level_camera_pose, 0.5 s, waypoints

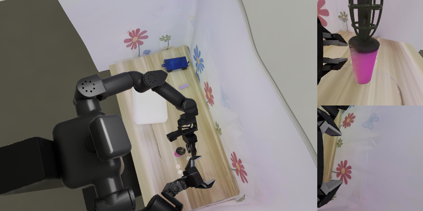R 233 1089 29, 83 32 45, 46 3 -89, 107. L 195 1364 119, 19 62 -76, -37 77 53, 34. Camera 1430, 0 96 28, 100 0 0
R558772257583532545546503411107 L549841280519562424463577553034

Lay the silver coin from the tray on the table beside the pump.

R558772257583533545546503411107 L552832284519561423464577553050
